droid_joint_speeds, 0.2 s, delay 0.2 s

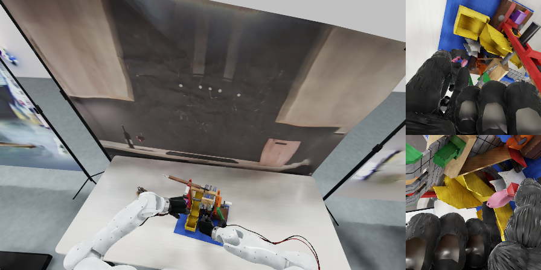R joints -52 -38 8 -114 -122 -12 5, 393 -53 102, 59 -12 -79, -23 -97 -2, 39, tips -13 -113 187, -11 -167 184, -4 -125 121, 9 -127 111, 20 -126 101. L joints 58 -37 -53 -121 29 -28 -48, 354 83 244, -35 -19 -91, 69 -71 -12, 20, tips 4 125 184, -1 163 183, 1 125 124, 13 124 111, 23 124 101. Camera -57 -39 1274, 71 3 -71, 5 -100 1

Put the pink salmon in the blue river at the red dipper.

[0.08, -0.09, -0.03, 0.03, -0.04, -0.15, -0.02, 1.00, 0.000, 0.000, 0.000, 0.000, 0.000, 0.000, 0.000, 0.000, 0.000, 0.000, 0.000, 0.000, 0.000, 0.000, 0.000, 0.00, 0.00, 0.00, 0.00, 0.00, 0.00, 0.00, 0.75, 0.000, 0.000, 0.000, 0.000, 0.000, 0.000, 0.000, 0.000, 0.000, 0.000, 0.000, 0.000, 0.000, 0.000, 0.000]
